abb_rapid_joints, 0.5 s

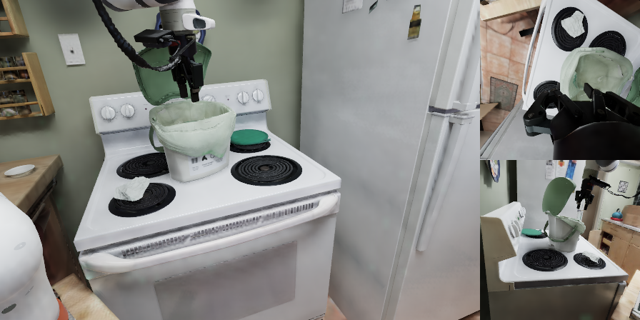R joints 1 -11 11 -110 4 105 25, 515 132 268, 5 6 -100, 24 97 7, 61. Camera 7 -445 396, 71 57 -40, 61 -79 -6
MoveAbsJ [1.4,-10.7,11.1,-110.1,4.2,104.6,24.9], vmax, fine, tool0;
g_MoveTo 60.8;

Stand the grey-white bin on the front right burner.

MoveAbsJ [0.7,-2.4,10.3,-103.0,3.7,103.5,22.8], vmax, fine, tool0;
